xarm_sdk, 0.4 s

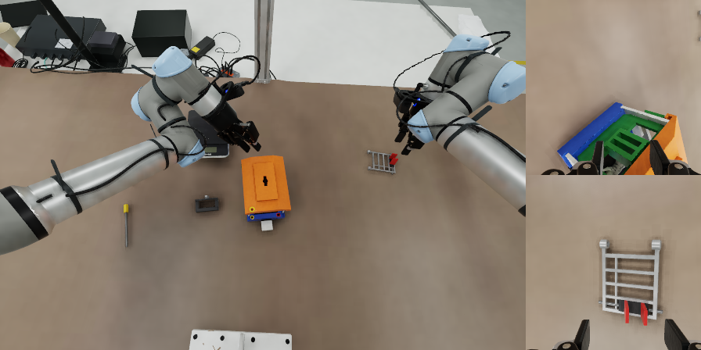R 661 -497 82, -37 6 -93, 92 -10 -38, 68. L 606 -1 124, -21 -60 -77, -24 -73 64, 44. Camera 255 -28 725, 40 -1 -92, 4 -100 3
right.set_servo_cartesian([660.9, -497.3, 81.9, -157.9, -1.0, 83.5])
right.set_gripper_position(655)
left.set_servo_cartesian([605.5, -1.5, 123.9, 140.3, 0.7, -18.7])
left.set_gripper_position(428)

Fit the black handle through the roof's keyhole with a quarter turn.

right.set_servo_cartesian([660.9, -506.6, 81.5, -157.9, -1.6, 84.0])
left.set_servo_cartesian([605.5, -1.4, 123.8, 140.3, 0.7, -18.7])
left.set_gripper_position(424)
